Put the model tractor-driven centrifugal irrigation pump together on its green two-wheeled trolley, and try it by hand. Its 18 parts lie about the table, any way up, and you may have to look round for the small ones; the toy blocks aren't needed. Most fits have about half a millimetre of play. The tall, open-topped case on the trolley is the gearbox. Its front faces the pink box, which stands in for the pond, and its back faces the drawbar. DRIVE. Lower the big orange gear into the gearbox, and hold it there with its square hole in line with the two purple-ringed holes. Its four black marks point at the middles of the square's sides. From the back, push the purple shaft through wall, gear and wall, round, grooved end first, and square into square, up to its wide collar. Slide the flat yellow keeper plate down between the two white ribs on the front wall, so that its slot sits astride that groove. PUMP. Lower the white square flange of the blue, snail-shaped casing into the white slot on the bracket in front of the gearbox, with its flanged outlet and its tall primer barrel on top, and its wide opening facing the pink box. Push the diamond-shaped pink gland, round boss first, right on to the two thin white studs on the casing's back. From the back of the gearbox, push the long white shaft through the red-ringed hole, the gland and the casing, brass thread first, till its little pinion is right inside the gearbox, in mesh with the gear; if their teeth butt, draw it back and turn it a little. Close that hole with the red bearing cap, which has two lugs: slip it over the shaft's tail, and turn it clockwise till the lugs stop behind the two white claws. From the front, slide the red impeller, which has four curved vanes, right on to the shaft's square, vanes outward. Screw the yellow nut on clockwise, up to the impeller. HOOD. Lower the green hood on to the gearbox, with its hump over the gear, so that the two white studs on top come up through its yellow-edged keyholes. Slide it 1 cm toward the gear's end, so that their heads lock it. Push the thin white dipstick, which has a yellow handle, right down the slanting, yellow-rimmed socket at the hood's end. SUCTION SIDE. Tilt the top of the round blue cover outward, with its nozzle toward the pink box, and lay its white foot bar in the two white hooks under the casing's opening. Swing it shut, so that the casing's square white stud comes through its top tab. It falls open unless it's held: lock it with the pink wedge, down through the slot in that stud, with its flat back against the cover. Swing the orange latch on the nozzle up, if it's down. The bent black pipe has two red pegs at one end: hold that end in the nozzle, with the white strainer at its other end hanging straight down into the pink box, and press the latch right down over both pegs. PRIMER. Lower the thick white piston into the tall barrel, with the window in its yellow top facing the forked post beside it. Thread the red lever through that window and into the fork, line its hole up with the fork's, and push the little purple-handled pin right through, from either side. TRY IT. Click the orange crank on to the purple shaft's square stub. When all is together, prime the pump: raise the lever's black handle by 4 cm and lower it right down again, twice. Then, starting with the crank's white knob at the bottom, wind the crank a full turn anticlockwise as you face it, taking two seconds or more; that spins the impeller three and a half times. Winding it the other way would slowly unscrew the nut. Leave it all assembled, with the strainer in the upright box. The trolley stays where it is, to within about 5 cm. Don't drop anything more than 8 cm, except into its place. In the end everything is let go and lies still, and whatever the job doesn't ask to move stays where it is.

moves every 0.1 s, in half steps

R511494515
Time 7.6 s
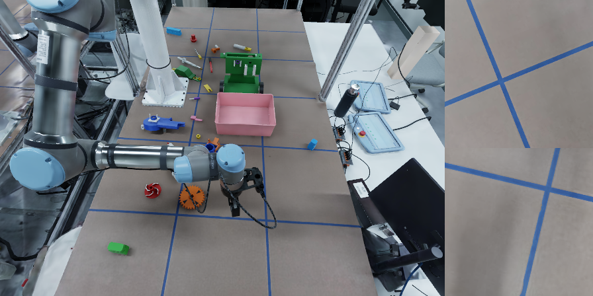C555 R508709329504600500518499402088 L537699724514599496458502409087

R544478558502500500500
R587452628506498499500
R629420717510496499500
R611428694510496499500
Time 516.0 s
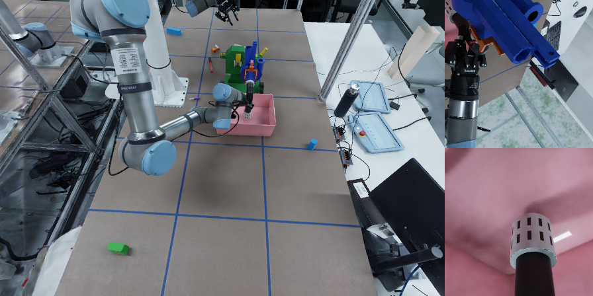C555 R534722476548570553427499568037 L511636523539537416582444514028

L528514479540494518500
L526514479536494519500
L528516477536494519500
L528518477536494519500
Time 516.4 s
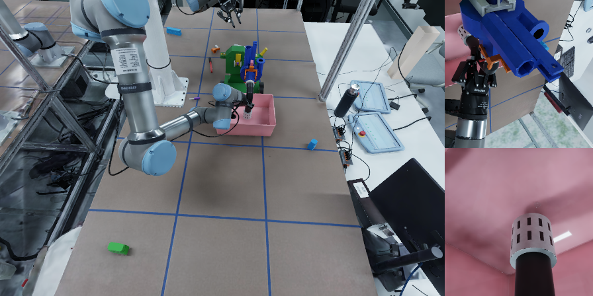C555 R534722476548570553427499568037 L514638520537553424586449507028

L530522475538494518500
L532524475538494518500
L532524475538494516500
L532526475538494516500
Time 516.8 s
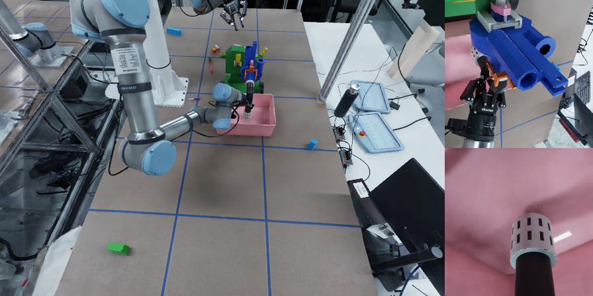C555 R534722476548570553427499568037 L517642517535567434589455502028

L524520482529494513500
L524522482529494513500
L524524482529494513500
L526526479532494515500
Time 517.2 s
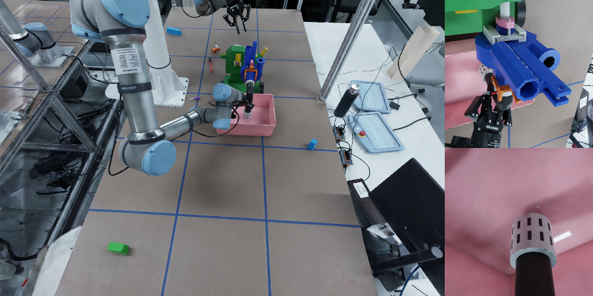C555 R534722476548570553427499568037 L520645514532577444592461498028

L524524482527496513500
L524526482527496513500
L524528482527496513500
L524530482529494513500
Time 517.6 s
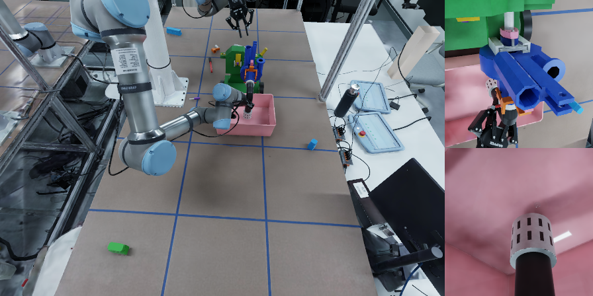C555 R534722476548570553427499568037 L523648512528584454594467496028

L522528482529496513500
L523530484529494513500
L523532484529496513500
L525534484529496513500
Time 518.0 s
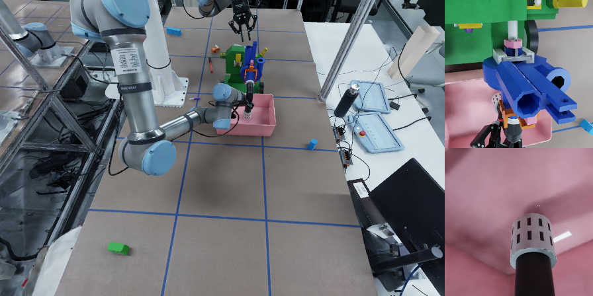C555 R534722476548570553427499568037 L525652510524591466596473494028

L523534484529496513500
L523534484527496513500
L523536484527494513500
L521536486527494513500
